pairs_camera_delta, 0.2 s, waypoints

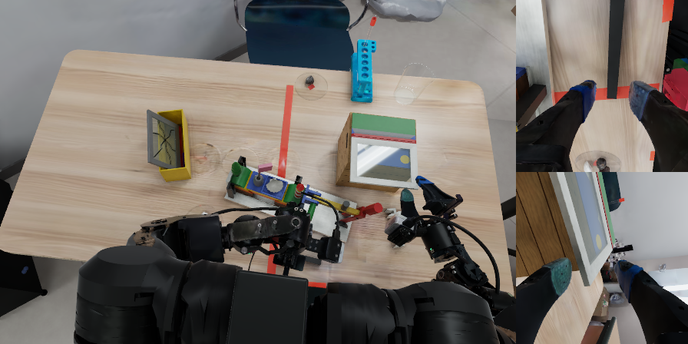R 316 28 752, -18 -81 56, 26 -59 -76, 39. L 75 171 803, 9 39 92, -26 90 -35, 30. Camera 863, 0 -39 -92

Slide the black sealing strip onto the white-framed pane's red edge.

R: position x=+3 y=-8 z=+5 rotation rx=+0.2 ry=+0.3 rz=+1.1 grip=-19 | L: position x=+0 y=+7 z=+11 rotation rx=-0.2 ry=+0.0 rz=+0.2 grip=+1
